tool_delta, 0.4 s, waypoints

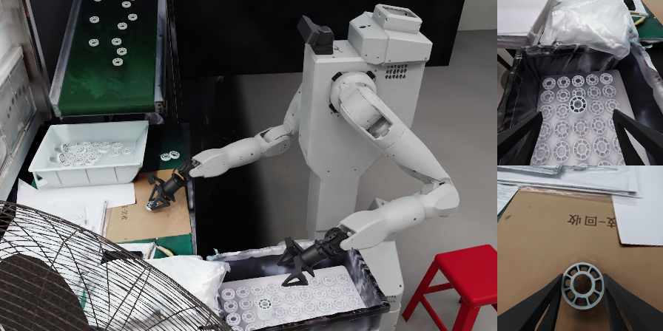R -390 1244 1542, -73 65 -20, -27 -1 96, 46. L 110 1169 1094, -79 60 -9, -11 0 99, 85. Camera 1279, 0 56 83, 100 0 0

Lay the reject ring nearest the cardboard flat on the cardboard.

R507464524502500500489 L500500500500500500501
